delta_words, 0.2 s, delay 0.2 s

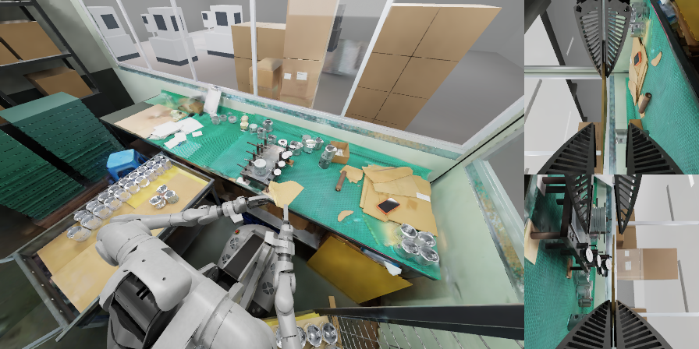R 123 752 410, 12 0 99, 0 -100 0, 3. L 17 763 464, 96 2 29, -2 100 0, 40. Camera 1157, 0 76 65, 100 0 0

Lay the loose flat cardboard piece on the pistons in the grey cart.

R close 3 L right 40 up 8 away 16 tipright 1 close 7
